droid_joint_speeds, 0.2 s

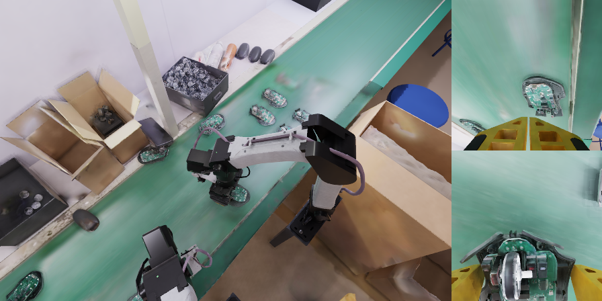R joints 31 103 67 -57 0 10, 258 -75 56, -4 -2 -100, 35 -94 0, 65. L joints -16 66 42 -60 -23 86, 196 245 104, 21 35 -91, -97 21 -14, 0. Camera 80 115 811, 33 -34 -88, -72 -70 0

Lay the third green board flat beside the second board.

[-0.44, -0.24, -0.31, 0.04, 0.01, -0.24, 0.35, 0.00, 0.00, 0.00, 0.00, 0.00, 0.00, 1.00]
